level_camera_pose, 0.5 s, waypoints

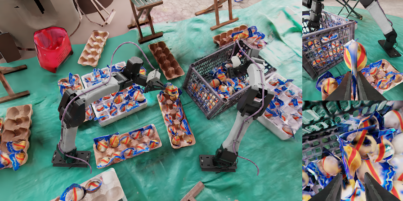R 529 842 654, -12 89 44, 97 2 24, 30. L 78 702 454, 95 25 -19, -19 -2 -98, 7. Camera 966, 2 88 47, 100 -2 0
R632711413488589544597502524030 L520676363595525481481498402007

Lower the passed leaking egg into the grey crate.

R615683405466564569590502543068 L520676363595526481481498402004
